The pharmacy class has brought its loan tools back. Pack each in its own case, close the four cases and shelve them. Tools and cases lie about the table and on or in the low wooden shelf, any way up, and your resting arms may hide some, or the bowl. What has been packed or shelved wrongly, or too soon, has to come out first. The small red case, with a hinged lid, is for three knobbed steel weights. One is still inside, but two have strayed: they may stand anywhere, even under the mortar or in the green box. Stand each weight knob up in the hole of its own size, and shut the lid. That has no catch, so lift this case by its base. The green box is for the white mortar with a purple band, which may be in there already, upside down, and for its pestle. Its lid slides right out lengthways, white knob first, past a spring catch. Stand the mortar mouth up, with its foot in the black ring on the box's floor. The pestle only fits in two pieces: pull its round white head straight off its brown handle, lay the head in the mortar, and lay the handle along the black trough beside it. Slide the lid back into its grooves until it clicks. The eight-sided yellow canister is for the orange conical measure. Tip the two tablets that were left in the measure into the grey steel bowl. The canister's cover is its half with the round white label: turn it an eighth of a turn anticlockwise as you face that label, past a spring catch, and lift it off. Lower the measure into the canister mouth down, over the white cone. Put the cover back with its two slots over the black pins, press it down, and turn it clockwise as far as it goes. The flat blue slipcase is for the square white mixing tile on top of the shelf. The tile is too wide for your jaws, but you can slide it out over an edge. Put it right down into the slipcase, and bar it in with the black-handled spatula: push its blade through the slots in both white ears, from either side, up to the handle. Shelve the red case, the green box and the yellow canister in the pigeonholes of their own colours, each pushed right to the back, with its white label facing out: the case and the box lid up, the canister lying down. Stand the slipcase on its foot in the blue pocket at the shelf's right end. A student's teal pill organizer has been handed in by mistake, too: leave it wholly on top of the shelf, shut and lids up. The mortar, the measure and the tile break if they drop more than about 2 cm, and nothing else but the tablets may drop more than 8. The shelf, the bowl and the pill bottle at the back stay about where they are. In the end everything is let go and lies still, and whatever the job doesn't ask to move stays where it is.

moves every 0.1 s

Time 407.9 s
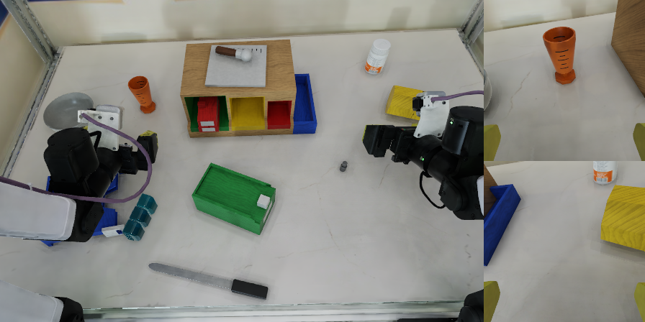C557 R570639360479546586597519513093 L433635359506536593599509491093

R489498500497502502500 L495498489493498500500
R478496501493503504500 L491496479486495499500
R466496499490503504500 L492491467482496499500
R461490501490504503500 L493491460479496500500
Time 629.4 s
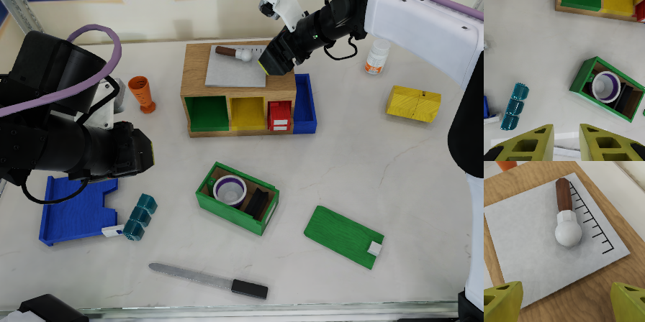C557 R508615389436568535550502586060 L456605320522587544596474504016

R488491510505496506500
R488488509506496506500
R488487509506496506500
R488488509506496506500
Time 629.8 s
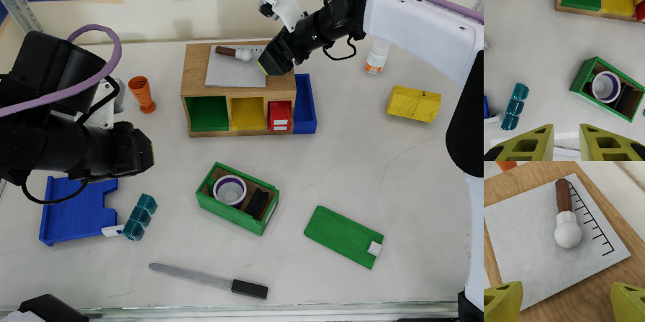C557 R507615390435567536550502587060 L456605320522587544596474504016

R490489508505497505500
R493493505504497503500
R496497502502498502500
R498499501
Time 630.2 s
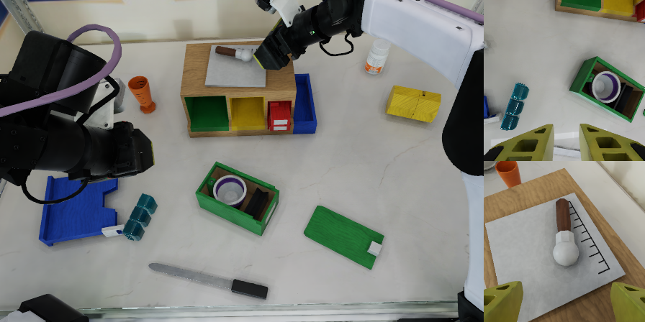C557 R505613392431563536547501588060 L456605320522587544596474504016

hold
hold
hold
hold
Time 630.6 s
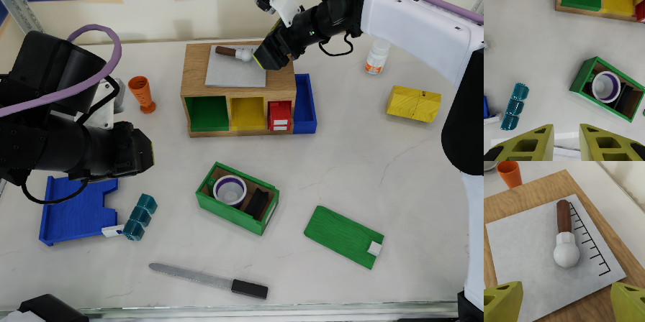C557 R504613392431562536547501588060 L456605320522587544596474504016

hold
R488506499501497500500 L503499499493503496500
R476511498502494501500 L506499498486507493500
R472516500501494501500 L505501501482508489500
R474518502500495502500 L505506500479509486500
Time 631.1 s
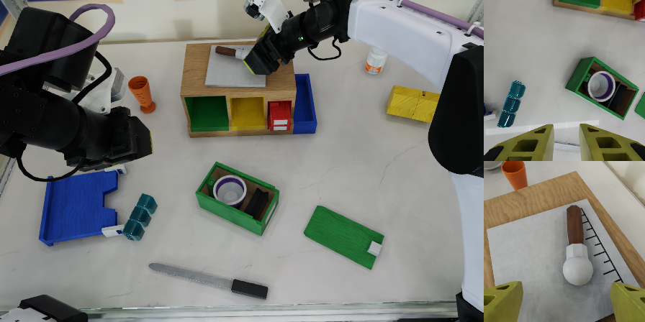C557 R498617392429562533542500591060 L456605324527590535595469507016

R484513507 L504508498479509484524
R493509511501501501500 L505508499480509482524
R498505513 L506507499483508480512
R499504513501503501500 L506506499484506479500
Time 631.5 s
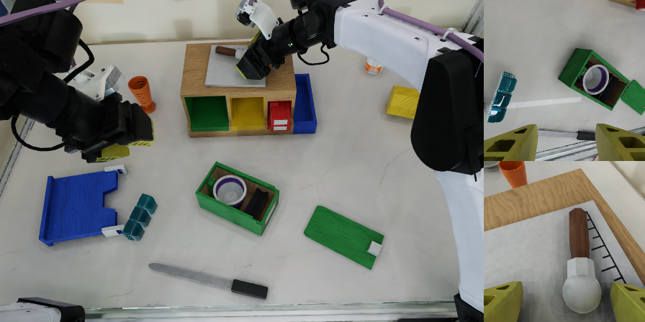C557 R495621394428561532541500591060 L454608328540590518590457513039

R501503510 L507503499485505477500
R502503506 L508500500486504475500
R503502504 L509499500487502473500
R503501504 L510498499488501471500
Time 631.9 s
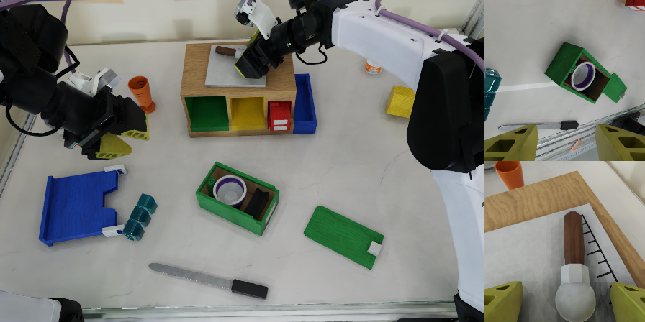C557 R494621395428561533541500591060 L453610331557582507580443521039

R504501504 L510497499490499470500
R504501503 L510495501491497470500
R503501503 L509495501492495470500
R503501503 L509497501491494469500
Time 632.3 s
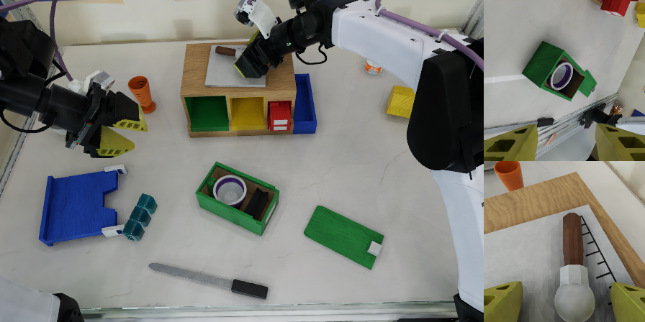C557 R494621395428560533542500591060 L453610334573568506564429529039

R503502502 L511501499491493471500
R503502502 L513503500493493473500
R501502501 L517504500495495480500
R501502500 L518504502497496485500
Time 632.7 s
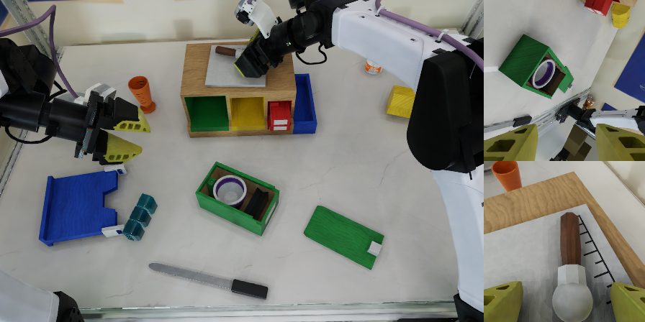C557 R494621396428561534543500590060 L454612334583555507549421537039

L519504501498498489500
L520504499498500491500
R500502499500500500460 L517501497499501492500
R500501499500500500460 L512498496499500493500
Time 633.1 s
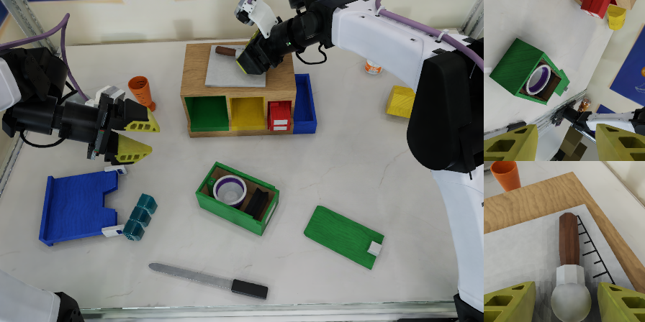C557 R495621396428560534543500590034 L458614336585552508546419537039

R500502499500500500460 L508498495498500493500
R501502498499500499475 L508497493498500493500
R501502498499500499476 L508496493498501493500
R501502498499500499476 L508497493498501493500
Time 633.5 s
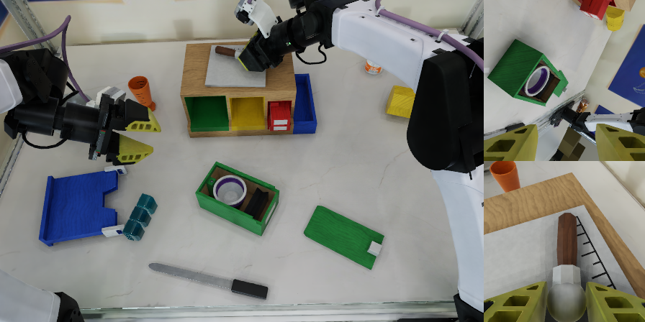C557 R495621396428560535543500590025 L458615336585551509545419538039

R505490496 L507496494499501494500
R510479493498499499490 L505497495499501496500
R520471487497500498490 L503497497
R529464482496501498490 L501497498
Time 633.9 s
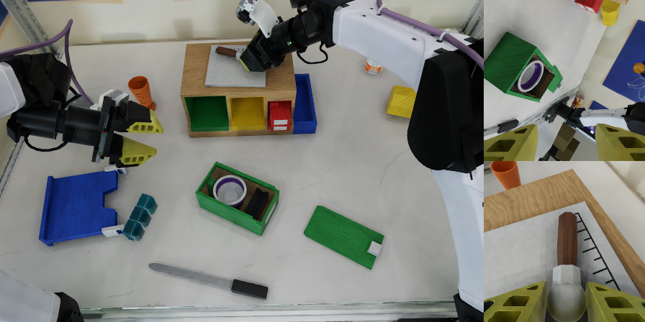C557 R496621395429562533544502590025 L460614335588547507541418539039

R525461479492506495490 L500498499
R517459477489511493490
R503459470487515491490
R494459462486518489490
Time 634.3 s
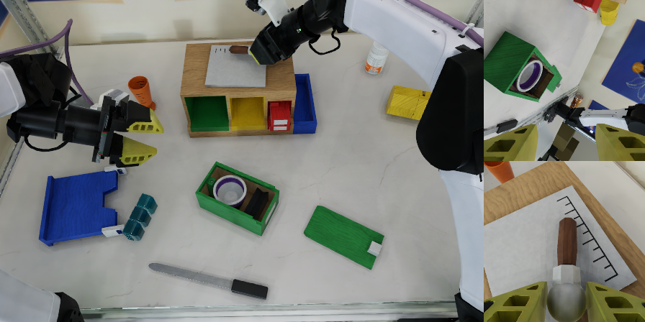C557 R501616392438571534554507584025 L460614335588547507541417539039

R487466450487518489490
R486469445489518489490
R492471448492518489490
R497473452495519490490
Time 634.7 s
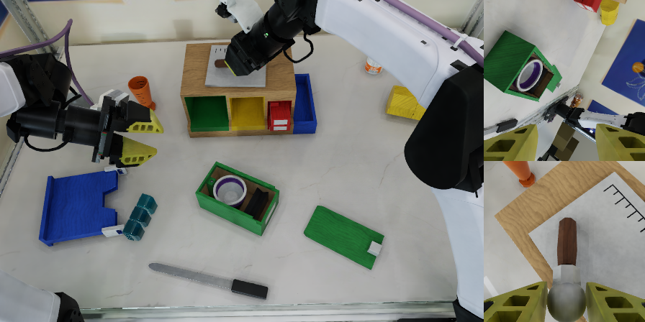C557 R492612378451581533566509575025 L460614335588547507541417539039

R499476454497518490490
R499478453498518491490
R501478463499514493490
R501480463501514494490
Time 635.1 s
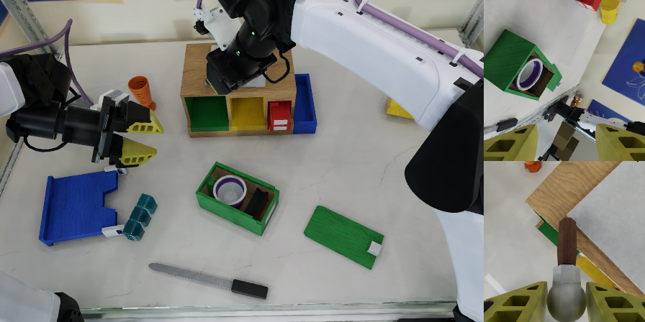C557 R487611366463586536575505566025 L460614335588547507541417539039

R502481462502515494490
R500480457503515493490
R500477464504512495490
R500478464505512495490
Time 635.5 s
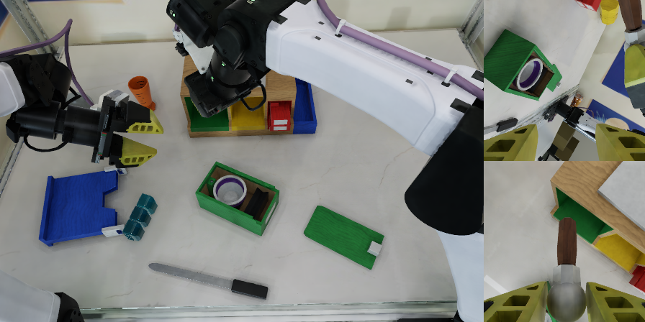C557 R481612354472588539581500559025 L460614335588547507541417539039

R503481465506514495490
R502483461507515494490
R504482467506513495490
R503484466508512496490
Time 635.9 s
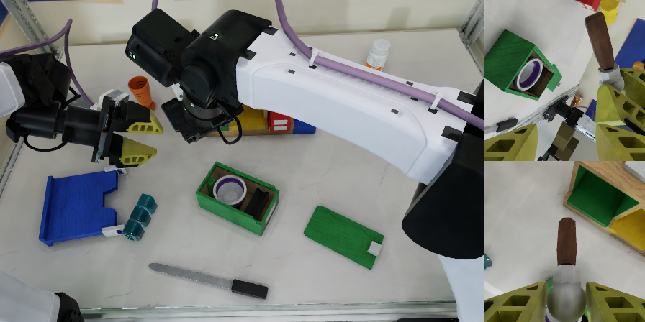C557 R476613343480587545586493551025 L460613335588547507541417539039

R504487468510514495490
R505490468511514495490
R505486475510511496490
R507492480510510496490
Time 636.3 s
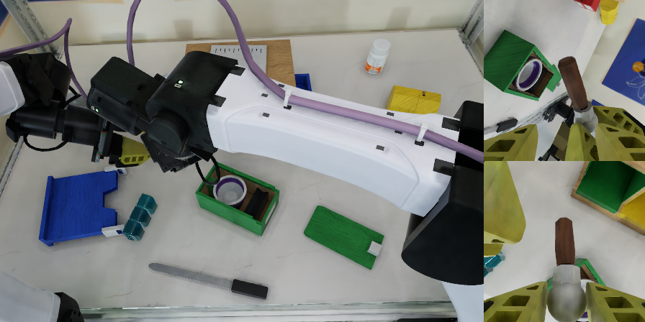C557 R472613333486584552589488544025 L460613335588547507541417539039

R510496487511510495490
R511499489511509494490
R508497490510507495490
R506497492510506496490
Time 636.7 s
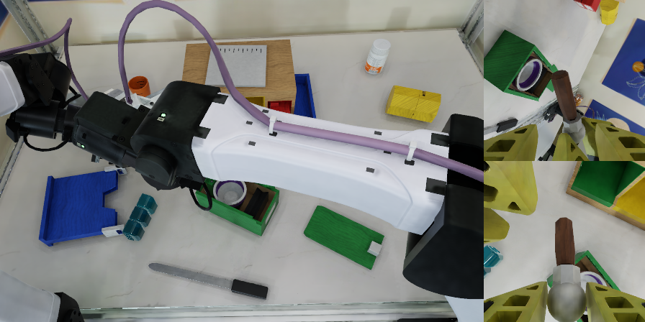C557 R472615329491581558591483537025 L460613335588547507541417539039

R507500496509505496490
R508503498509505496490
R506499500508504497490
R504497499508503498490
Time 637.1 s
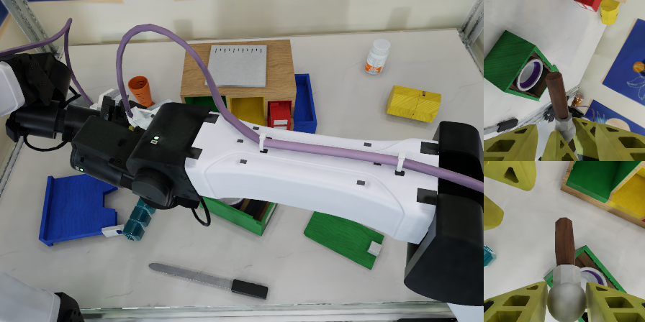C557 R473617327495578563592479533025 L460613335588547507541418539039

R502497499508503498490
R503500498508503497490
R504498499507502497490
R504498500506502497490
